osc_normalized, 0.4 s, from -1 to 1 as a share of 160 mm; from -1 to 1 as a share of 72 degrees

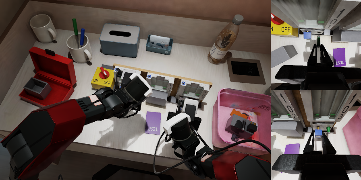R 375 -111 51, 90 0 -43, -1 -100 -1, 22. L 373 83 52, 58 0 -81, 0 -100 0, 9. Camera 46 -7 692, 49 10 -86, 21 -98 0

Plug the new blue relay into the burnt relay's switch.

[0.054, -0.003, 0.000, 0.000, 0.000, 0.000, 1.00, -0.002, 0.000, -0.002, 0.000, 0.000, 0.000, 1.00]
